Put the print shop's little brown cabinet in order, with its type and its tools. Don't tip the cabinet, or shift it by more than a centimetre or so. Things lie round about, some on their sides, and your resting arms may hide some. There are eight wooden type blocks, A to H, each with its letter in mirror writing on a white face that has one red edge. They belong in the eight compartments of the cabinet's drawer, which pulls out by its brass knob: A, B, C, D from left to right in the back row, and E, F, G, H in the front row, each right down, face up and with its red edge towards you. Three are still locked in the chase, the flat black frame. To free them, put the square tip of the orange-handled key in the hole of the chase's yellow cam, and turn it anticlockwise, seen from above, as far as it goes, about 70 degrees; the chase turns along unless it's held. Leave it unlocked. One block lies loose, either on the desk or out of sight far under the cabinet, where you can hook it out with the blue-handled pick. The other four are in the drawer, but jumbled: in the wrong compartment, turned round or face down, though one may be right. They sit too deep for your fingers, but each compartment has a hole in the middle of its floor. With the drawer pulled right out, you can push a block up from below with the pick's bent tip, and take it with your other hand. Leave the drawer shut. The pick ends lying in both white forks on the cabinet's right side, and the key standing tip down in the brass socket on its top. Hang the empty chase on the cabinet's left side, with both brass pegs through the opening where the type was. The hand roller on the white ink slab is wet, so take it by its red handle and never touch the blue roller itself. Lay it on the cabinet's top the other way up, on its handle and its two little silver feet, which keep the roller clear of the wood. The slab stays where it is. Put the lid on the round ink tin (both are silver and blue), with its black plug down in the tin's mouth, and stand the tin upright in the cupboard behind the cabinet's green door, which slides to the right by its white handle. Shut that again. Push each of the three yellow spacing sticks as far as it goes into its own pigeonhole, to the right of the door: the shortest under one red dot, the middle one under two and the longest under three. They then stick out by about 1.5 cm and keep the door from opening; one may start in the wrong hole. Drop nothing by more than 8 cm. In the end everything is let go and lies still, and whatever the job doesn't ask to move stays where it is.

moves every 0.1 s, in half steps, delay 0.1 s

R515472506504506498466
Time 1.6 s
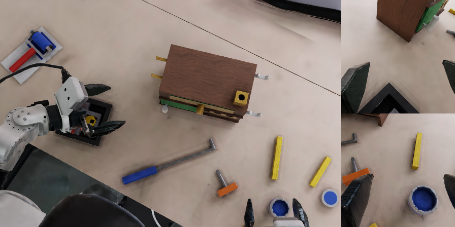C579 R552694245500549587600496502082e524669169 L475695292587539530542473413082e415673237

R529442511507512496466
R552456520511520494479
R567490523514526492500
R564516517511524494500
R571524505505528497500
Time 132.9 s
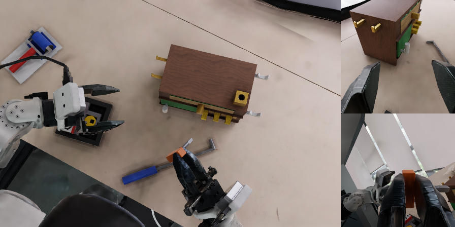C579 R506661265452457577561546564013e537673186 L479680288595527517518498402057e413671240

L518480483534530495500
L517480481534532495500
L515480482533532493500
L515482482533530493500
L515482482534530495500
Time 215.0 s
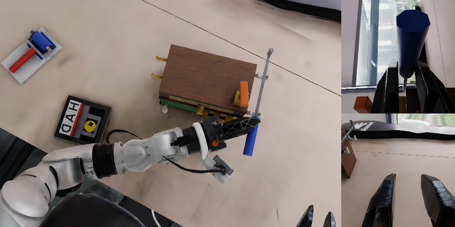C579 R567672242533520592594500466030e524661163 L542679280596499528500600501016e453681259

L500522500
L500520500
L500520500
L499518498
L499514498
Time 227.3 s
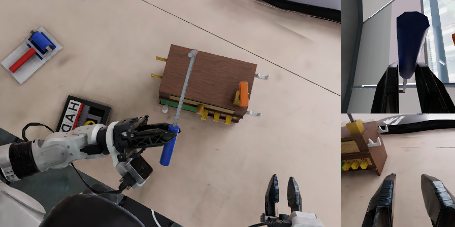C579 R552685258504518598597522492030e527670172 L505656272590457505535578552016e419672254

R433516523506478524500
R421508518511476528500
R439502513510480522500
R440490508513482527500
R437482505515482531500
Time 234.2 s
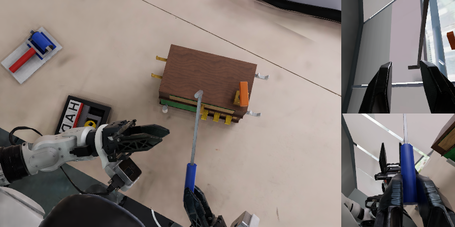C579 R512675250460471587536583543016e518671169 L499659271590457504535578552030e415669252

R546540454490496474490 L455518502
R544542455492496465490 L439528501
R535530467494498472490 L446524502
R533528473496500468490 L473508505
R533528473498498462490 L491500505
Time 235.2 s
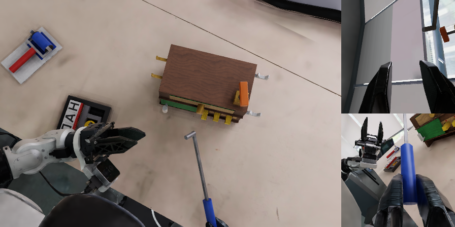C579 R522687235445501584569558544016e524663164 L489663270590457504535578552030e410665249

R531522485498500451490
R534522488498498451490
R538522491496500452490
R544522497496500452490
R548522501494502451490
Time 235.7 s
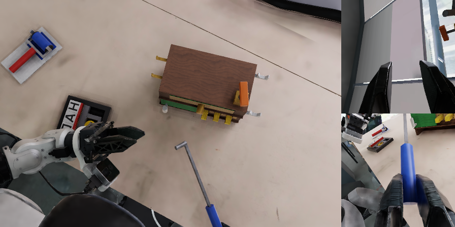C579 R526691233446519582582533547016e525661164 L489663270590457504535578552030e410664248

R556522510489502451490
R562520518487504452490
R569518531487504455490
R571518534487506459490
R557512526488506470490
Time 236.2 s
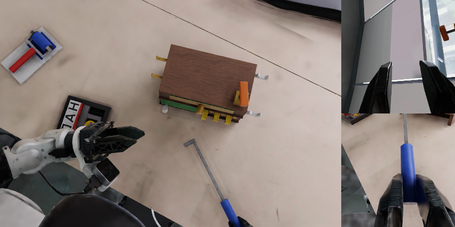C579 R535696237453540579588512546016e530660166 L489663270590457504535578552030e410664248

R548516521491508480490
R539516522494506485490
R538516523495506487490
R535516515494506489490
R534512511495506491490
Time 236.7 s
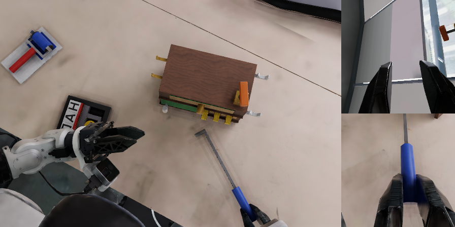C579 R540699242458549576589504546016e535662170 L489663270590457504535578552030e410664248

R531510510498506492490
R531508510498506492490
R532506512498506492490
R530506513500506491490
R527504508498506492490
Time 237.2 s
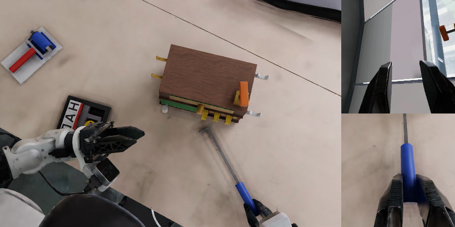C579 R543702245460552575589502546016e536663173 L489663270590457504535578552030e410664248

R525500504499506494490
R523496504502506495490
R523494504502506495490
R523494504502506495490
R523492504503506496490
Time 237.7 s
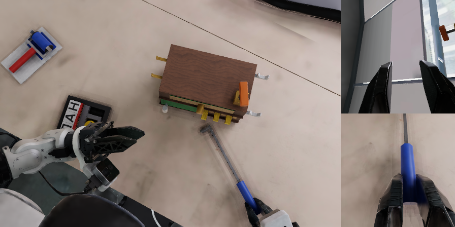C579 R543703245461553575589502545016e537664173 L489663270590457504535578552030e410664248

R520494503503504496490
R513494502
R505496502
hold
hold
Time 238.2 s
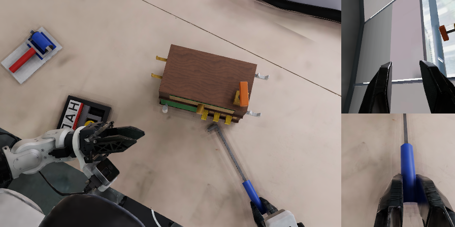C579 R546702245463554576590500543016e537664174 L489663270590457504535578552030e410664248

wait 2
R499504503499502503490
R498508505497502506490
R484508513497510506490
R469508519497518506490
R457502526499522503490
R456500528499522503490
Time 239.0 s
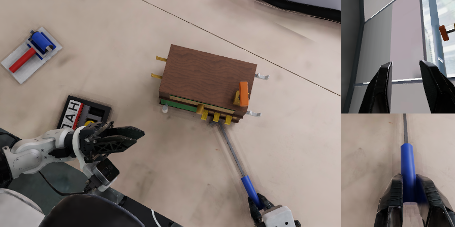C579 R544703248468553578593502537016e536665174 L489663270590457504535578552030e410664248

R457502530499522503490
R457502530498522501490
R455504529498522501490
R454502532497522499490
R453502535500522500490
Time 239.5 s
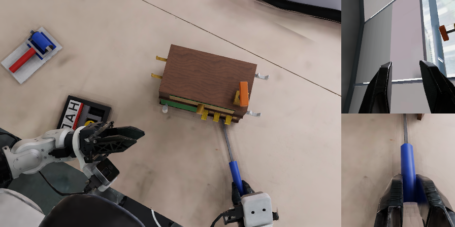C579 R536703255484553583599503517016e530670175 L489663270590457504535578552030e410664248

R453502535500522500490
R451502536500522500490
R450502539497522499490
R450502539497520499490
R450502539497520499490
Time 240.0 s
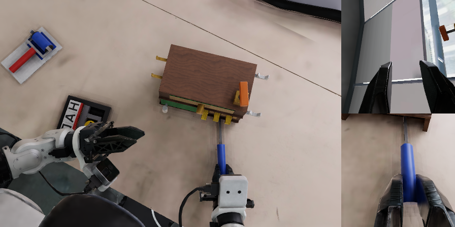C579 R528703263499553585600503500016e525677180 L489663270590457504535578552030e410664248

R456500524499512498490
R461498512
R468498504
R468496504
R467496502
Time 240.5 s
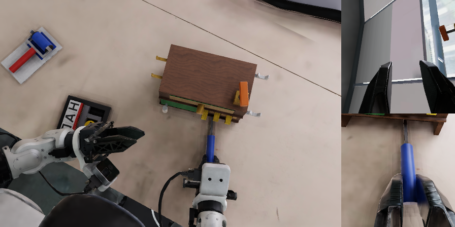C579 R522704267507554584600501491016e519681185 L489663270590457504535578552030e410664248

R464494501
R464494501
R464496501
R471496502
R479496503
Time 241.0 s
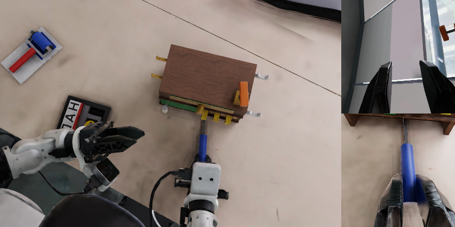C579 R519704267507554584600501491016e518681185 L489663270590457504535578552030e410664248

R492494498501490502490
R503494494501482502490
R502494495501484502490
R501494497502484504490
R499496498502484504490
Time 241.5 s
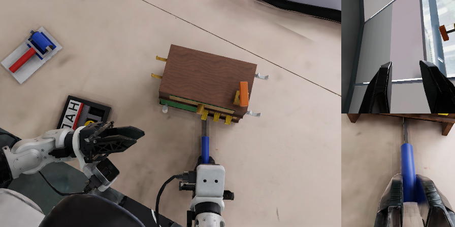C579 R521703266502554584600500498016e521680184 L489663270590457504535578552030e410664248

R504496498502484504490
R502496499502486504490
R502496499502484504490
R504496498503484501490e529486495
R500496500503488501490
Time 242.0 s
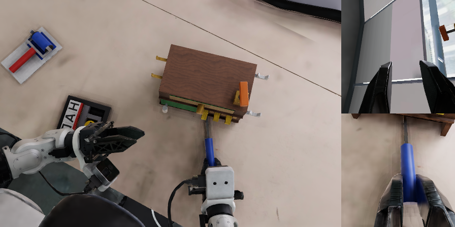C579 R524703265493554584600501507016e526678183 L489663270590457504535578552030e410664248

R494496501501492502490
R490496503
R490496503
R489498501
R489498501
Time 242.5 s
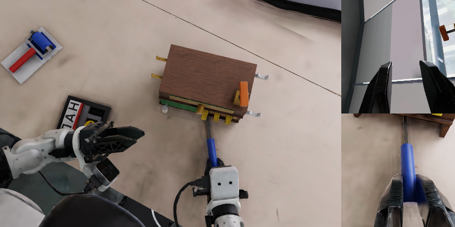C579 R525703265490554583599501511016e529677183 L489663270590457504535578552030e410664248

R491498500
R494498501
R496498502
hold
R509498500503494501490
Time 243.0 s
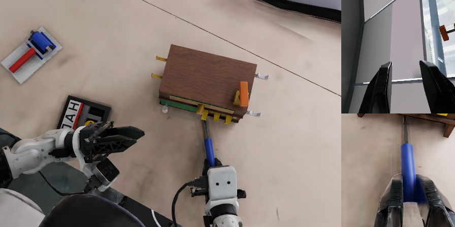C579 R523703265489554583599502512016e529676183 L489663270590457504535578552030e410664248

R517498498503486501490
R529500498502482499490
R532502496500480500490
R531500499500480500490
R533500498500482500490
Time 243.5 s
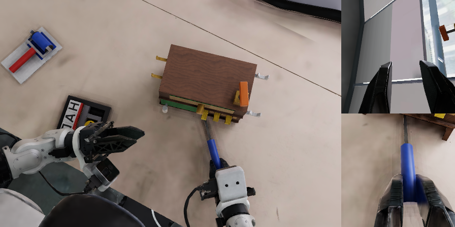C579 R527703265478553582597502525016e534674183 L489663270590457504535578552030e410664248

R532500501500482500490
R532500501500482500490
R533500502500482500490
R533500502500482500490
R522500490500488500490
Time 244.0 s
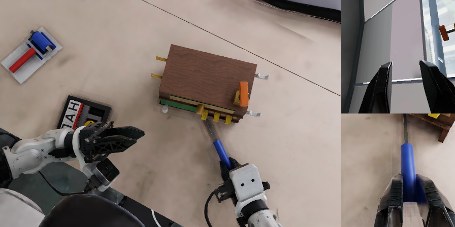C579 R532703265464553577591502542016e539670184 L489663270590457504535578552030e410664248

R509500479
R498498471
R495494473
R495494473
R495494473
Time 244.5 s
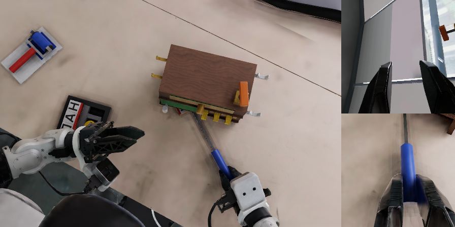C579 R530704260461553575589504544016e539669182 L489663270590457504535578552030e410664248

R495494473
R495494475
R518496470501496497490
R541496466501490497490
R557500462501486497490
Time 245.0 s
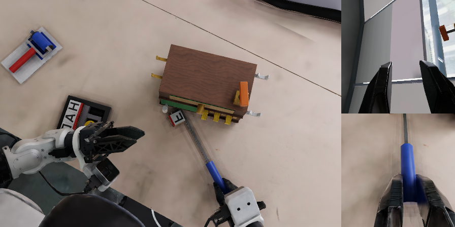C579 R528703253459553574589503546016e537666176 L489663270590457504535578552030e410664248

R559500461501486497490
R559500461499486498490
R560498460499486498490
R561498462500488500490
R560496465502488499490
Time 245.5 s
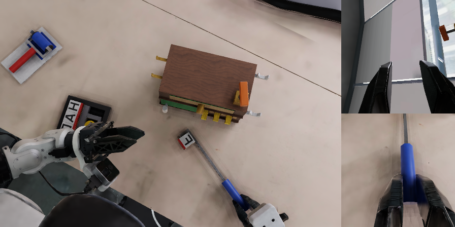C579 R539704244448553567580503559016e540663176 L489663270590457504535578552030e410664248

R560496465502488499490
R559496463501488497490
R545496473501494497490
R541496475499494498490
R540496478499494498490
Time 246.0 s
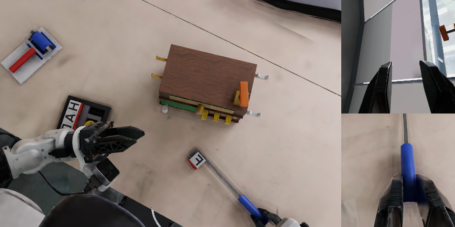C579 R546704238441553561573503568016e543663180 L489663270590457504535578552030e410664248

R543496479499496498490
R532498483
R528496485500500500490e517484511
R526496486502500499490e518482513
R528496485500500500490
